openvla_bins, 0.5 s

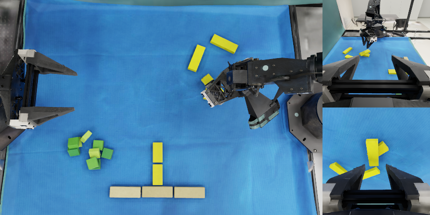R 159 -61 755, -15 5 99, -79 59 -15, 42. L -183 -34 542, 99 3 12, 0 97 -24, 68. Camera 801, 2 -23 -97

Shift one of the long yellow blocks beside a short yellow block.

128 127 137 129 127 125 155 128 128 128 128 128 128 255
